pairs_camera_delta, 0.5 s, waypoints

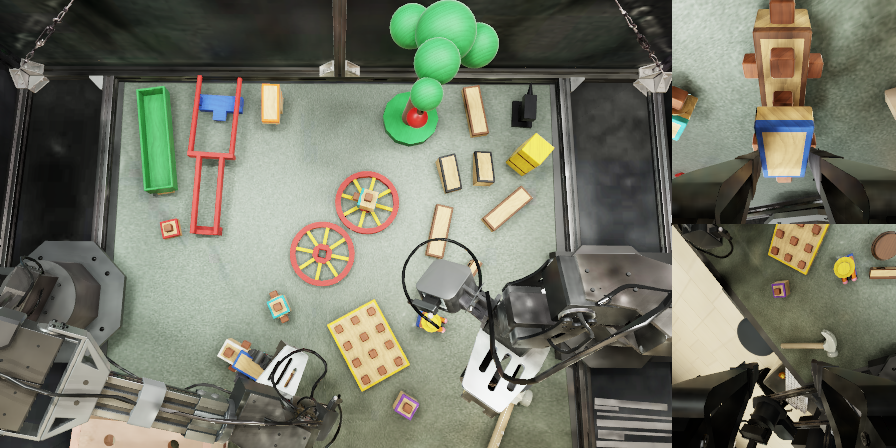R 180 179 567, -5 56 83, 60 -65 47, 43. L -143 229 769, -42 -11 90, -49 87 -13, 31. Camera 861, 0 -15 -99

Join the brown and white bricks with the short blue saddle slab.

R: position x=+0 y=+0 z=-1 rotation rx=-0.1 ry=+0.3 rz=-0.3 grip=+1 | L: position x=+0 y=-2 z=+2 rotation rx=+0.0 ry=-0.1 rz=+0.4 grip=-31
